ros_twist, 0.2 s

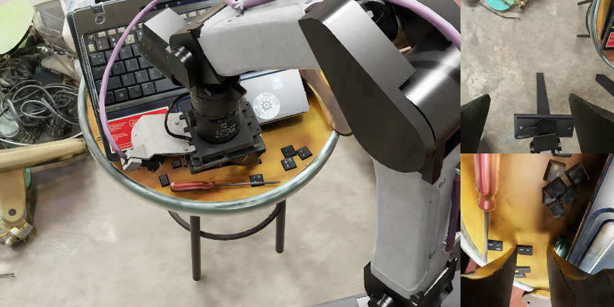R 266 -110 14, -1 -2 -100, 100 10 -1, 32. L 277 280 317, 47 2 -88, 3 -100 0, 87. Camera -120 4 713, 48 -12 -87, -23 -97 0

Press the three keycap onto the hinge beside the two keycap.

right_twist: {linear: {x: 0.007, y: -0.006, z: 0.032}, angular: {x: 0.09, y: -0.08, z: 0.04}}
right_gripper: {position: 0.031}
left_twist: {linear: {x: 0.000, y: 0.000, z: 0.000}, angular: {x: 0.00, y: 0.00, z: 0.00}}
left_gripper: {position: 0.087}
